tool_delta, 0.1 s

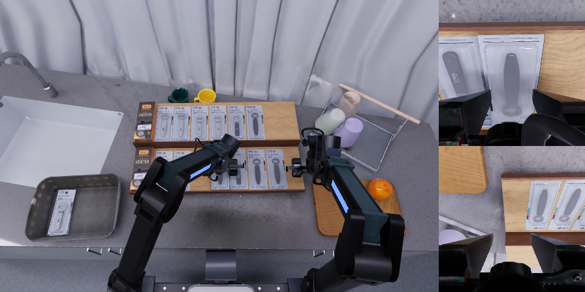R 282 860 375, 0 91 42, -100 0 0, 58. L -9 967 411, 2 97 24, -100 2 1, 51. Camera 1035, -1 88 47, 100 1 0

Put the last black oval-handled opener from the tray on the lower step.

R500500500500500500499 L501502505498499499460
